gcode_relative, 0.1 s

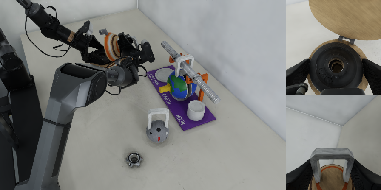R 431 178 156, 44 89 -8, 23 -20 -95, 62. L 332 269 84, 72 -25 -65, -35 -94 -3, 94. Camera 126 -558 669, 31 64 -71, 89 -45 -1

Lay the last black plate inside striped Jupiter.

T1 G91 G1 X0.0 Y0.0 Z0.0 A0.0 B0.0 C0.0 S21.4
T2 G91 G1 X0.0 Y0.0 Z0.0 A0.0 B0.0 C0.0 S53.1
